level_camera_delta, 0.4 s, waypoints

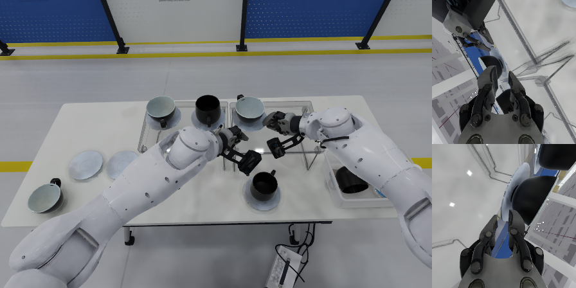R 174 618 522, -61 57 55, -50 -81 29, 22. L 67 580 430, 59 57 57, -49 82 -31, 22. Camera 780, -2 82 57, 100 2 0

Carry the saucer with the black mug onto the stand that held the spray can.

R531471481499501499499 L498519468500500501499
